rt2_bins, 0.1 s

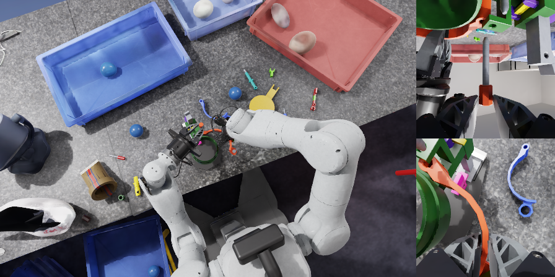R 430 -113 163, 24 11 -97, 49 -87 2, 7. L 473 -19 269, 45 -86 -25, 89 46 1, 16. Camera 191 77 1257, 22 -10 -97, -41 -91 0

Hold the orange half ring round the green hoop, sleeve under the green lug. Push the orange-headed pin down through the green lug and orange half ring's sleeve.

0 128 129 128 128 130 127 255 128 128 128 128 128 128 255
